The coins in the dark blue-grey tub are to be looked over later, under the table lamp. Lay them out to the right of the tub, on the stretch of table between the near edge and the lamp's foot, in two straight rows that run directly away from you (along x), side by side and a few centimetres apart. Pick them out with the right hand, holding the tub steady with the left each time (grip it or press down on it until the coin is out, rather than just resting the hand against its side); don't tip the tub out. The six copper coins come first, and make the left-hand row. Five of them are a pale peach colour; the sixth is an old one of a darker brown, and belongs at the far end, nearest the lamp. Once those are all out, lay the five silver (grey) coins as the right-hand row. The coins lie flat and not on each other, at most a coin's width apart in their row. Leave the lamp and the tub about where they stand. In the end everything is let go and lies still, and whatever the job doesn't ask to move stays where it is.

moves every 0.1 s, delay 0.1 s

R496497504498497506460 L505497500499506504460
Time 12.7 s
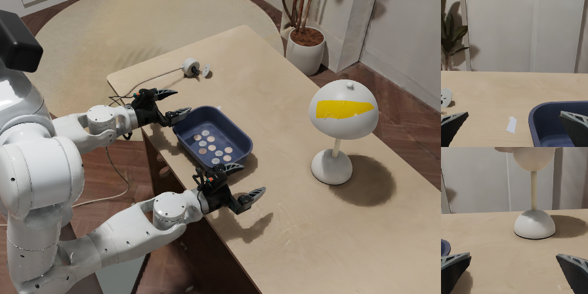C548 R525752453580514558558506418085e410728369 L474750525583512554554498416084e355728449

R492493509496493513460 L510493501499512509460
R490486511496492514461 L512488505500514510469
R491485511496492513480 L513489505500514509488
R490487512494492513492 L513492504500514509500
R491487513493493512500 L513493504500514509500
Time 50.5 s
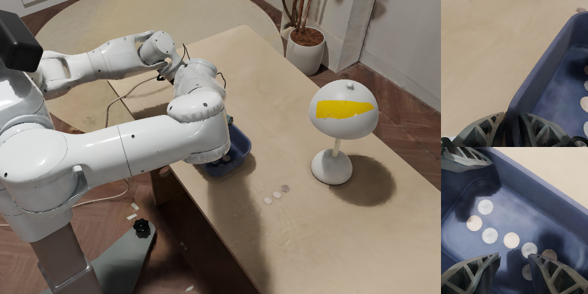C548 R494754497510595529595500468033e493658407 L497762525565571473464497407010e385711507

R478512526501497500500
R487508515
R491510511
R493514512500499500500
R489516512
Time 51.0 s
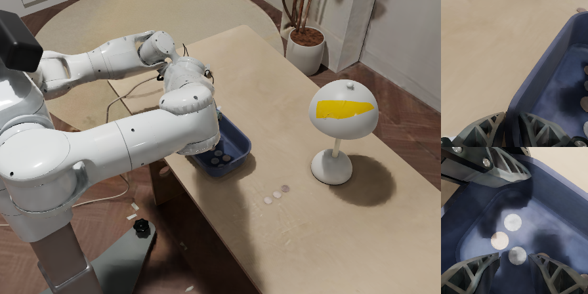C548 R486760506509595530596499472033e488663416 L497762525565571473464497407010e385711507

R495509506
R498508503
R500509502
R498511501
R499508501
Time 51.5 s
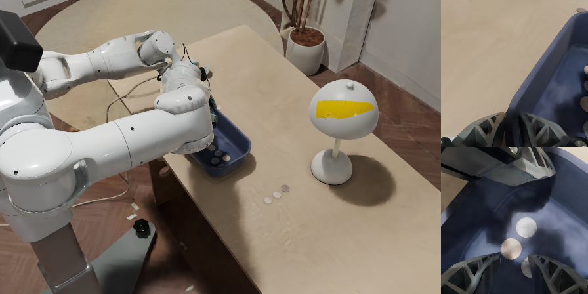C548 R484766508509595529596500473033e485667420 L497762525565571473464497407010e385711507

R499507501
R500506502
R500506501
R499506501
R500503501
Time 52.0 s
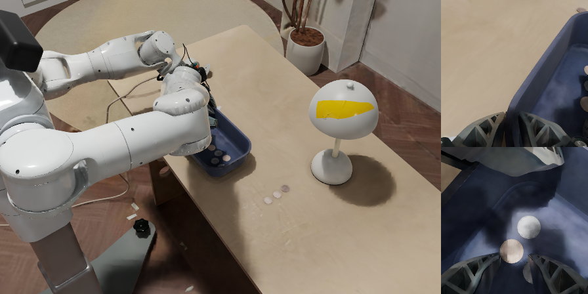C548 R484770508509595529596500472033e484670420 L497762525565571473464497407010e385711507

hold
R500499501
R500499501
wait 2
R500502500
R500505499
R500506499
R499505499
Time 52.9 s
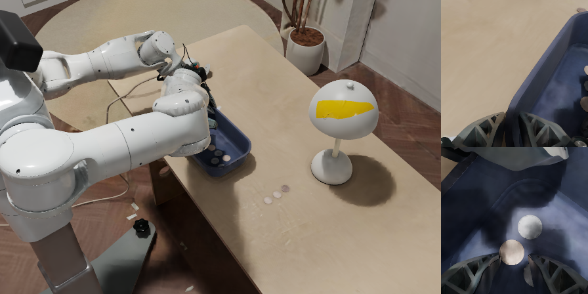C548 R484772508509595530596500473033e484671421 L497762525565571473464497407010e385711507

R500504500
R500503500
R500503500
R500502500
R500503499
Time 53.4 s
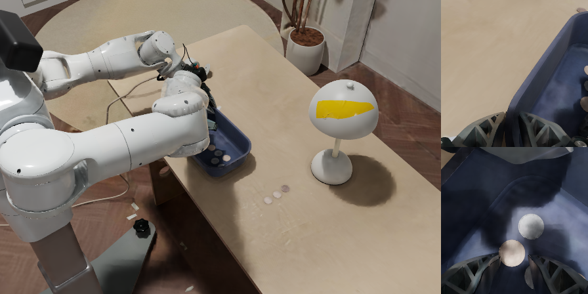C548 R484773508509595530596500473033e483671421 L497762525565571473464497407010e385711507

R500500500
hold
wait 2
R500500500500500500483
R500501500500500500483
R500501500500500500490
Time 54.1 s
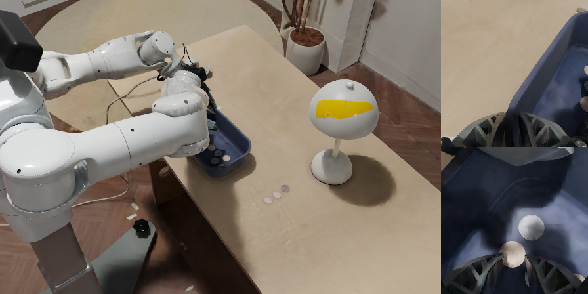C548 R484773508509595530596500473025e483671421 L497762525565571473464497407010e385711507

R500501500500500500494
R500500500500500500494
R500500500500500500494
R500487499500500500504
R501473498
R506464496
R509464492501501500500
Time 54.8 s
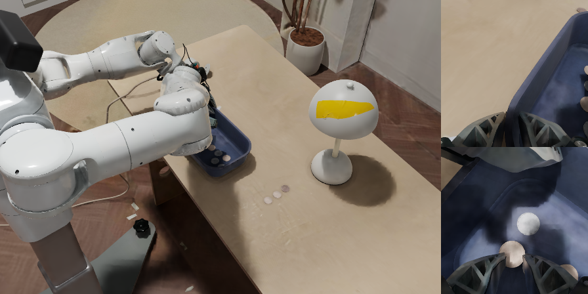C548 R484767507509595529596500472023e485668419 L497762525565571473464497407010e385711507

R512470485501502500500
R514474482501503500500
R517480478501503500500
R518483478501503500500
R519487476501503500500
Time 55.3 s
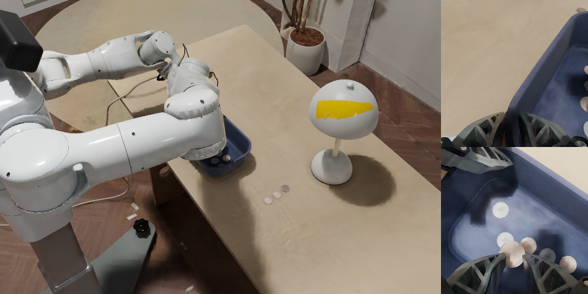C548 R492755497510595529595500468023e492659407 L497762525565571473464497407010e385711507

R519489474500503500500
R519492472500503500500e510497470
R519493473500503500500e508499470
R518495474501504500500
R518496474501504500500
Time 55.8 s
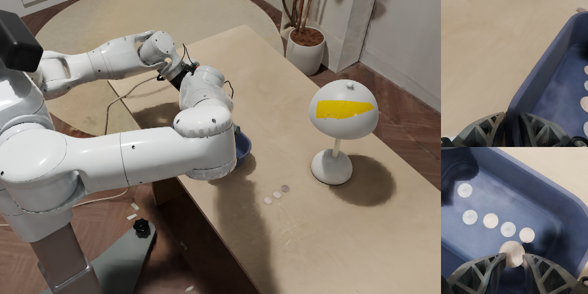C548 R501752484511595528593500463023e497657394 L497762525565571473464497407010e385711507

R520497473500503500500
R520498472500503500500
R520499472500504499500
R520500472500504500500
R519501473501503500500
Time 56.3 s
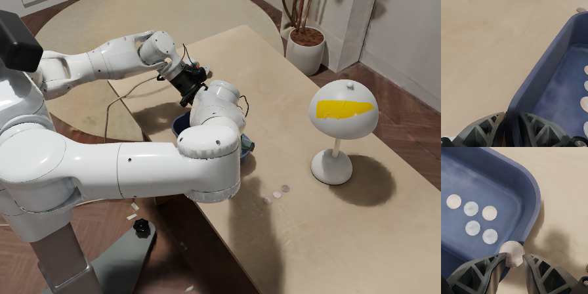C548 R511752470513595527590500457023e498656381 L497762525565571473464497407010e385711507

R520502473501503500500
R519505473500504500500
R519506473500504500500
R518509474500503500500
R518512474500503500500
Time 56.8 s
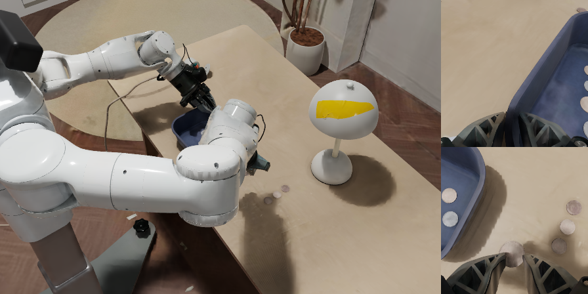C548 R521755455515595527588500452023e498657370 L497762525565571473464497407010e385711507

R517517475500503500500
R517520476500504500500
R512523482500503500500
R508522488
R505520492
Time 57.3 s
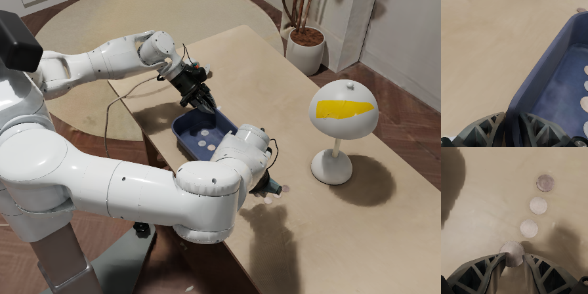C548 R528763446516595527586500449023e497659365 L497762525565571473464497407010e385711507

R503511496
R502509499
R501509501
R500510500
R500508500
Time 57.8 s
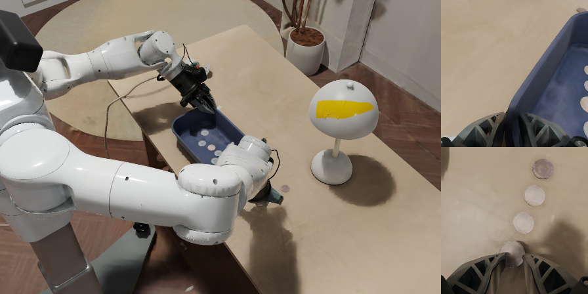C548 R529770444516595526586500448023e497662366 L497762525565571473464497407010e385711507

R501507500
R501507500e499508500
R501507500e499508500
R501506501
R502502501
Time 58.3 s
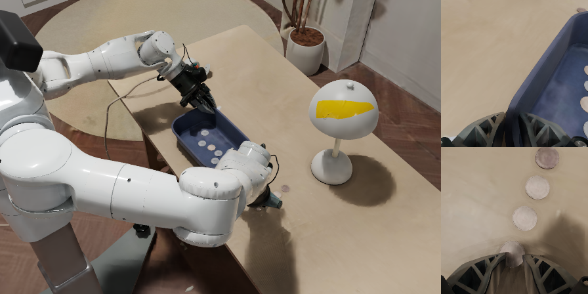C548 R529774444516595526586500448023e497665367 L497762525565571473464497407010e385711507

hold
hold
hold
R500500501500501500514
R500500501500501500511
R499486502500500500507
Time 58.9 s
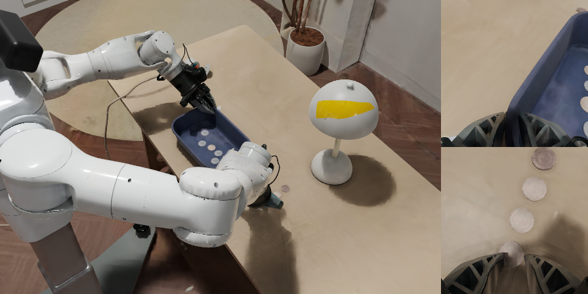C548 R529774444517595526585499448029e497665367 L497762525565571473464497407010e385711507

R498473502
R500463507501502500500
R499463510502504500500
R495466516502507499500
R492469519501509499500
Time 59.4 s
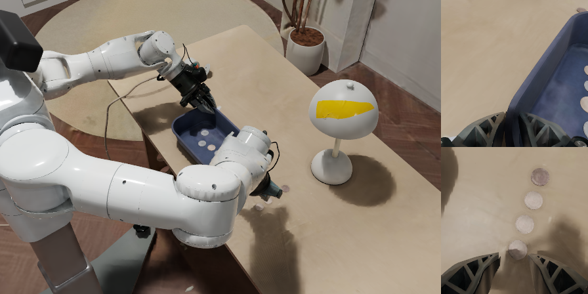C548 R528762446517595525583500444033e497660365 L497762525565571473464497407010e385711507

R488474526501511500500
R488478530501513499500
R486485531501513499500
R485489532501514500500e502507527
R484493531500515500500e501511530
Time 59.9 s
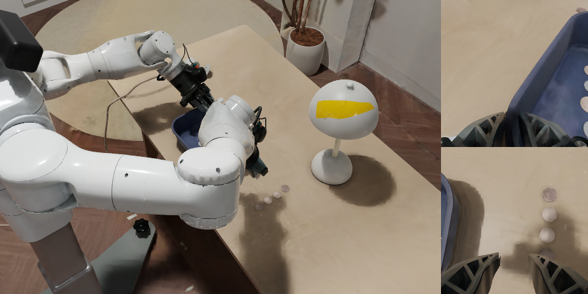C548 R522752458523595520567500426033e498659373 L497762525565571473464497407010e385711507

R484496532500515500500
R484499532501515500500
R485501532501515500500
R485505530500515500500
R485506530500515500500
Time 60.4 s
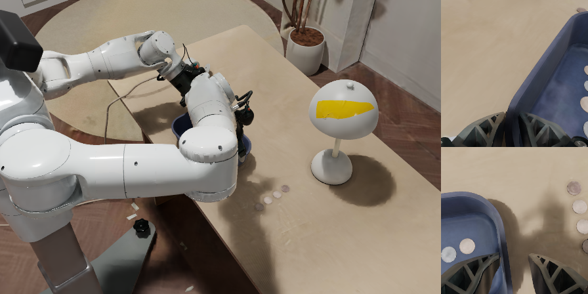C548 R514752473528595514544500410033e497664390 L497762525565571473464497407010e385711507

R486512527500514500500
R487516526500513500500
R490521518500510501500
R494521512500507501500
R497518507500505500500
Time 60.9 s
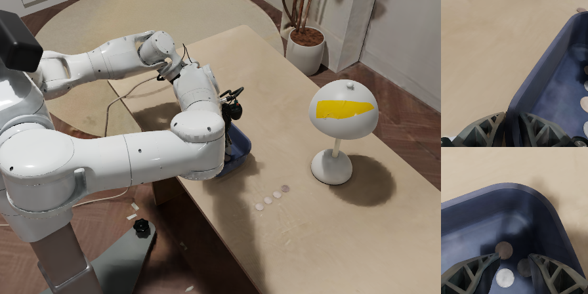C548 R508760485530595507524500403033e492670406 L497762525565571473464497407010e385711507

R497510505
R499509501
R502509500
R501510499
R500508500
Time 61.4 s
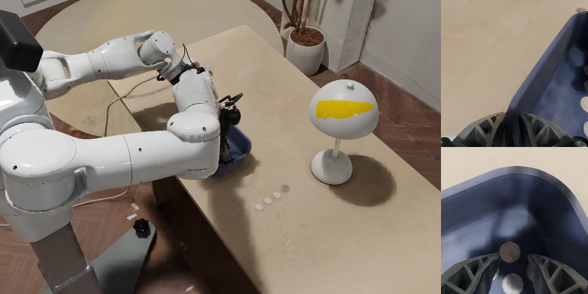C548 R507766487531595507521500402033e489674410 L497762525565571473464497407010e385711507

R500508500
R500507500
R500507500500501500500
R500506500
R501503500
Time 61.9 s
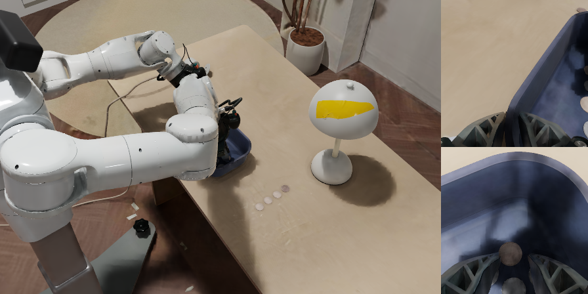C548 R507770487530595507520500402033e488676411 L497762525565571473464497407010e385711507

hold
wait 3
R499502500
R498505500
R497506500
R499505499
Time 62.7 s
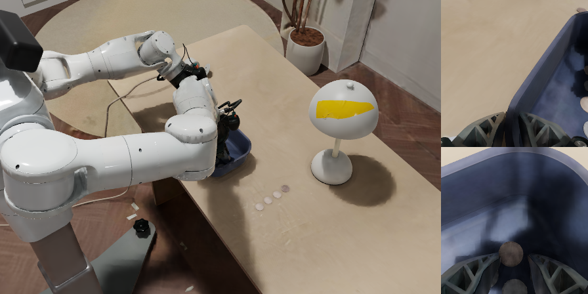C548 R506772487531595507520500402033e488677411 L497762525565571473464497407010e385711507

R500504500
R500503499
R500503500
R500502500
R500502499
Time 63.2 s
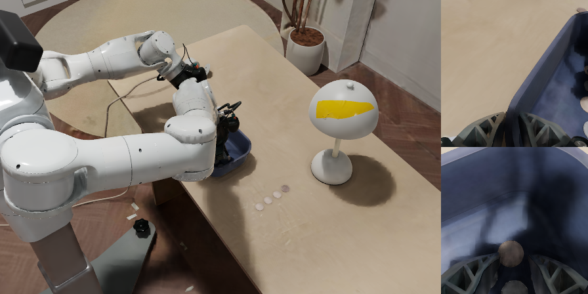C548 R507773487531595507520500402033e488678412 L497762525565571473464497407010e385711507

R499503499
R500500500
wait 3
R500500500500500500483
R500501500500500500483
R500501500500500500490
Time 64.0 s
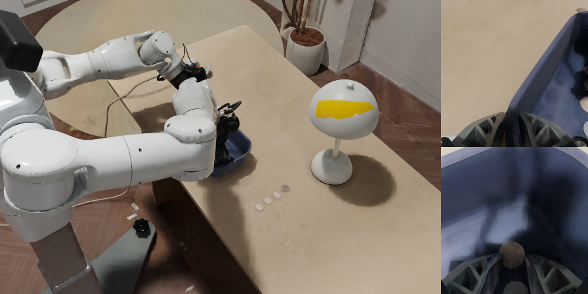C548 R507773487531595507520500402025e488678412 L497762525565571473464497407010e385711507

R500501500500500500493
R500500500500500500493
R499500500500500500494
R500486499500500500504
R500472498
R504462496501499499500
R505462493501498500490
